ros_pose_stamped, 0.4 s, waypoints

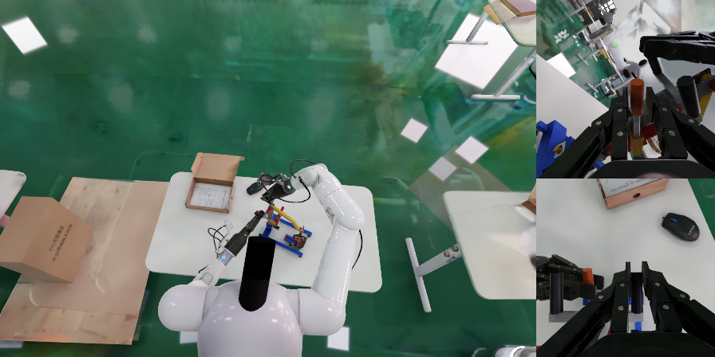R 545 -14 245, 21 46 -86, 91 -42 0, 13. L 482 -4 197, 79 -59 15, -38 -29 88, 21. Camera -116 -36 1495, 52 0 -85, 3 -100 1
right_pose: {position: {x: 0.5450, y: -0.0142, z: 0.2455}, orientation: {x: -0.813, y: -0.521, z: -0.221, w: 0.139}}
right_gripper: {position: 0.0128}
left_pose: {position: {x: 0.4824, y: -0.0042, z: 0.1971}, orientation: {x: 0.637, y: 0.146, z: 0.491, w: 0.576}}
left_gripper: {position: 0.0210}

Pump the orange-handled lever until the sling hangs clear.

right_gripper: {position: 0.0032}
left_pose: {position: {x: 0.4830, y: -0.0002, z: 0.1812}, orientation: {x: 0.634, y: 0.208, z: 0.443, w: 0.599}}
left_gripper: {position: 0.0208}
